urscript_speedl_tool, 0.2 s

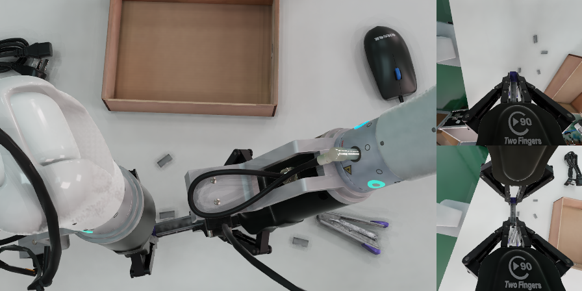R -28 735 96, -58 81 -10, -17 0 98, 16. L -94 763 84, 4 100 0, -17 0 98, 17. Camera 847, -1 97 25, 100 1 0

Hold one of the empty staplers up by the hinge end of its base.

speedl(in_tool([0.001, 0.002, 0.000, 0.00, 0.02, 0.01]), a=5) # right
rq_move(255) # right
speedl(in_tool([0.000, 0.000, 0.000, 0.01, 0.03, -0.02]), a=5) # left
rq_move(163) # left
